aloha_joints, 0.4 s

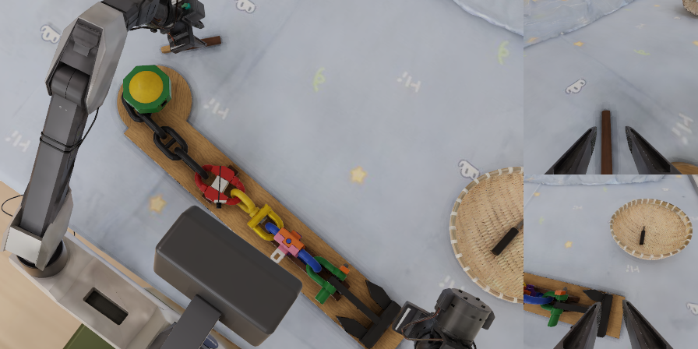R joints 11 74 -53 30 -5 2, 281 -295 192, 34 5 -94, 13 -99 -1, 27. L joints 12 128 -108 32 -28 51, 507 360 73, 35 -35 -87, -71 -70 0, 37. Camera 167 -38 1190, 15 11 -98, 58 -82 0
[0.217, 2.239, -1.876, 0.555, -0.493, 0.891, 0.39, 0.189, 1.294, -0.930, 0.519, -0.094, 0.028, 0.28]

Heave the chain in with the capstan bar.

[0.222, 2.266, -1.895, 0.542, -0.489, 0.878, 0.40, 0.189, 1.294, -0.930, 0.519, -0.095, 0.029, 0.29]
